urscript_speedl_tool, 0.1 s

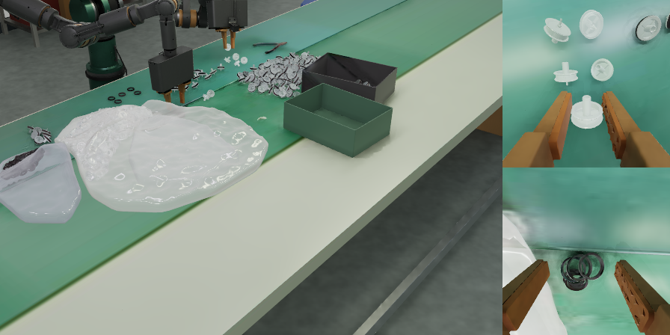R -221 801 1652, 3 100 -3, 61 0 80, 47. L -76 775 2050, 4 94 -34, -83 -16 -53, 21. Camera 826, 0 53 85, 100 0 0

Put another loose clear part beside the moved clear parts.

speedl(in_tool([0.000, 0.000, 0.000, 0.00, 0.00, 0.00]), a=5) # right
rq_move(89) # right
speedl(in_tool([-0.036, -0.020, 0.023, -0.05, 0.00, 0.10]), a=5) # left
rq_move(218) # left
